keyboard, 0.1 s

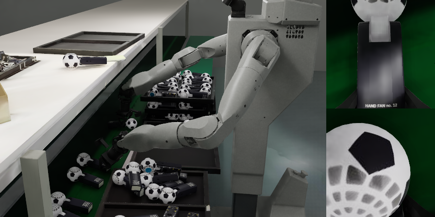R -236 861 2089, -9 99 5, -38 1 -92, 50. L -282 865 1575, -55 78 28, 45 0 89, 45. Camera 880, 0 34 94, 100 0 0

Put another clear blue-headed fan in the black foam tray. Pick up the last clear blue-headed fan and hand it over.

R> r3 w1 x40 L> r3 x45
